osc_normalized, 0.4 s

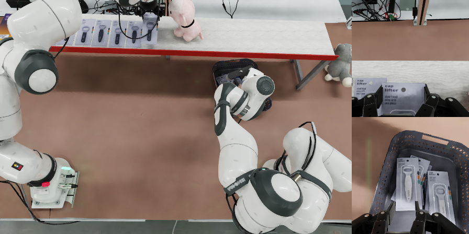R 400 -345 103, 46 3 -89, 34 -93 15, 40. L 654 76 327, 29 0 -96, -2 -100 0, 69. Camera -165 -25 1075, 40 -2 -92, 0 -100 2

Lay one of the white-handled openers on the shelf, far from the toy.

[0.053, -0.041, -0.084, -0.008, 0.037, 0.001, 0.10, -0.001, 0.002, 0.001, 0.000, 0.000, 0.000, 0.36]
